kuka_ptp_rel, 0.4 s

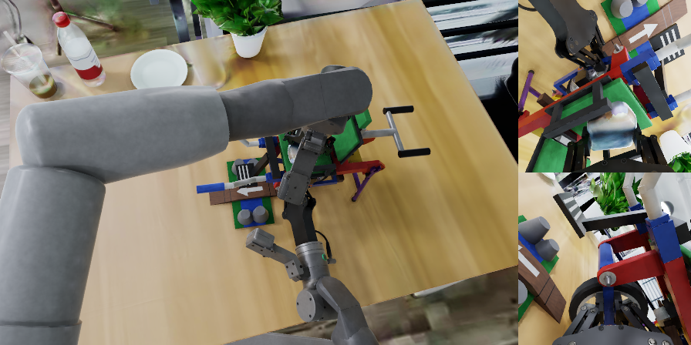R joints 2 10 -45 -74 -43 10 -33, 480 -13 76, 96 27 0, 13 -48 87, 11. L joints -101 0 117 -64 11 -35 -62, 516 -28 185, 25 6 -97, 22 97 12, 50. Camera 123 25 878, 43 4 -90, 10 -100 0

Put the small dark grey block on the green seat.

R: GRIP(0.0)
L: PTP_REL {A1 -0.03, A2 0.18, A3 -0.04, A4 -0.15, A5 0.04, A6 -0.01, A7 0.05}
L: GRIP(72.4)
